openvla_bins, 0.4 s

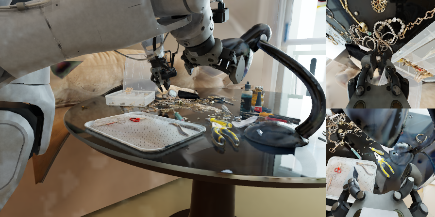R 129 -81 546, 45 44 78, 82 14 -55, 121. L 3 -92 1056, 24 89 38, -94 32 -16, 12. Camera 198, 1 -98 -21

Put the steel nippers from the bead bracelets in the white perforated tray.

128 128 128 128 128 128 255 132 129 139 127 123 124 22
